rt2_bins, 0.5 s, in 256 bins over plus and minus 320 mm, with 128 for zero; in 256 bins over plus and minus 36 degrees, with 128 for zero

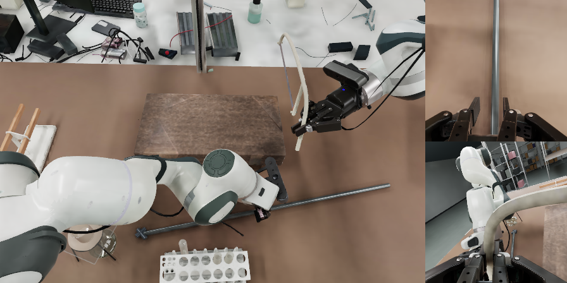R 454 -262 296, -48 84 -23, 85 38 -37, 12. L 352 -207 47, 9 -45 -89, -98 -21 0, 36. Camera -11 -29 932, 55 -2 -83, 1 -100 2

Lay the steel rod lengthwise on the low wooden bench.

0 128 128 128 128 128 128 255 128 127 125 128 128 128 150
